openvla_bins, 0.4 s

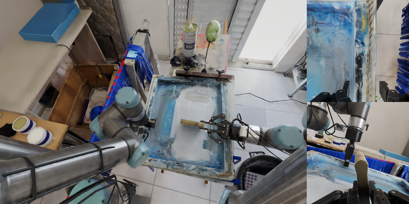R 221 105 733, -91 -14 38, 22 -96 17, 23. L -47 126 816, 14 47 87, -98 -8 20, 57. Camera 775, -13 -53 -84

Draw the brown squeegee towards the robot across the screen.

128 128 128 128 128 128 0 128 128 128 128 128 128 164
